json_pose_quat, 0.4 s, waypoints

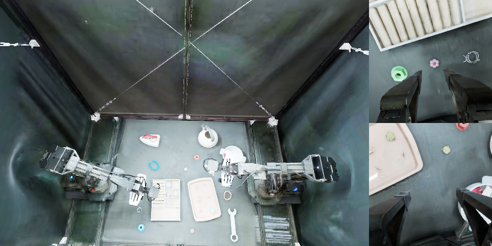R 43 -192 145, 16 27 -95, 98 -18 11, 62. L -58 219 69, -3 -11 -99, -98 19 1, 31. Camera -221 12 1251, 44 -1 -90, 2 -100 2
{"right": {"position": [0.043, -0.192, 0.145], "rotation": [0.053, -0.753, -0.638, -0.151], "gripper": 0.062}, "left": {"position": [-0.058, 0.219, 0.069], "rotation": [0.048, 0.636, -0.769, 0.033], "gripper": 0.031}}

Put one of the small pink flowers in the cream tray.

{"right": {"position": [0.003, -0.296, 0.134], "rotation": [0.000, -0.707, -0.707, -0.017]}, "left": {"position": [-0.061, 0.230, 0.066], "rotation": [-0.002, 0.627, -0.779, -0.001], "gripper": 0.030}}
